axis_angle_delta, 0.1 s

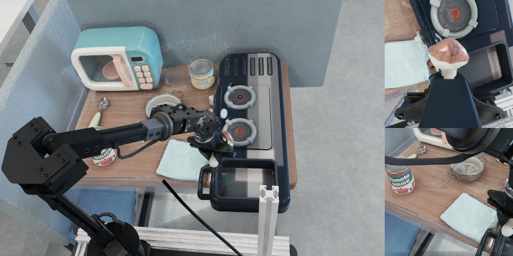R 206 -179 97, 13 -14 -98, -34 -93 9, 14. Camera -205 -248 744, 59 15 -79, 8 -99 -13

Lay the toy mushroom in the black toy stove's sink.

position: -0.5 -0.6 0.3; rotation: 0.03 -0.05 -1.00 9.5; gripper: 0.7
